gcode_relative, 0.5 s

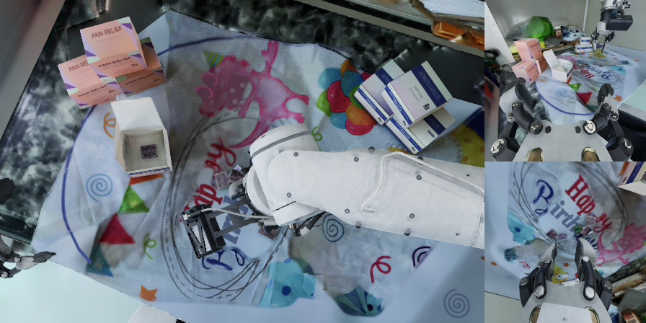R 312 -16 99, -5 19 -98, 89 45 4, 36. L 270 316 124, 62 -78 6, -78 -62 0, 120. Camera 217 -8 921, 20 1 -98, 7 -100 0

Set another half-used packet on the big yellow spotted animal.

T1 G91 G1 X5.1 Y-17.9 Z-28.0 A-6.4 B-1.6 C2.8 S37.0
